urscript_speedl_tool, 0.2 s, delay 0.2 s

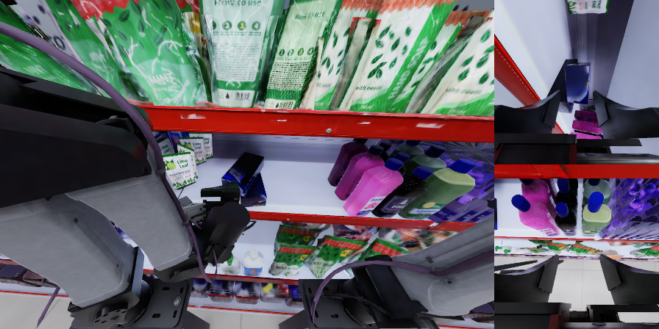R 516 203 159, 0 56 83, 100 1 0, 87. L -43 343 301, -12 15 98, 11 -98 16, 70. Camera 417, 1 61 79, 100 -1 0

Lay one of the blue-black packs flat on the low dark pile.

speedl(in_tool([0.000, 0.000, 0.000, 0.00, 0.00, 0.00]), a=5) # right
rq_move(0) # right
speedl(in_tool([0.006, 0.003, 0.094, 0.07, -0.33, -0.17]), a=5) # left
rq_move(30) # left
